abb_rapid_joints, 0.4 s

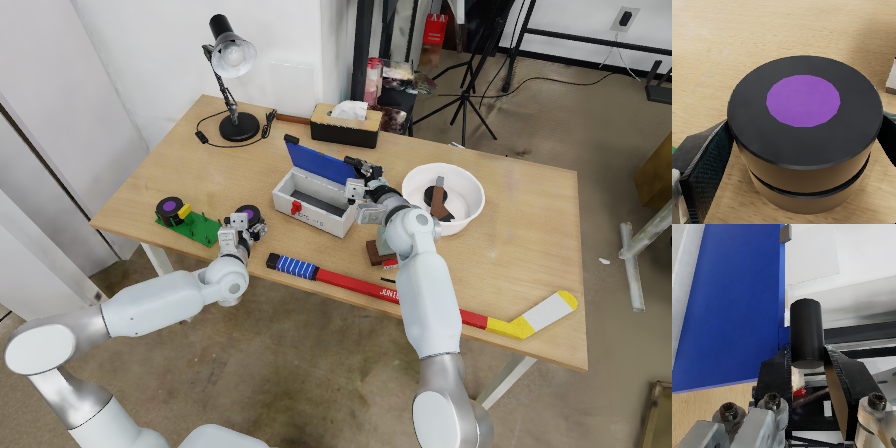R joints -102 -69 78 58 65 7 -26, 767 -24 225, 79 57 -23, 33 -7 94, 20. L joints 91 53 -71 -105 -155 0 -58, 653 265 36, 86 29 -41, 31 -95 -1, 76. Camera 30 -184 952, 58 17 -79, 28 -96 0
T_ROB_R: MoveAbsJ [-102.2,-69.3,78.2,57.8,64.6,7.0,-25.7], vmax, fine, tool0;
T_ROB_R: g_MoveTo 20.4;
T_ROB_L: MoveAbsJ [91.1,52.8,-71.4,-104.6,-154.8,0.3,-58.0], vmax, fine, tool0;
T_ROB_L: g_MoveTo 75.9;

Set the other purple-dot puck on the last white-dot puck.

T_ROB_R: g_MoveTo 0.0;
T_ROB_L: MoveAbsJ [93.3,51.4,-73.9,-104.8,-153.6,0.7,-59.6], vmax, fine, tool0;
T_ROB_L: g_MoveTo 88.1;
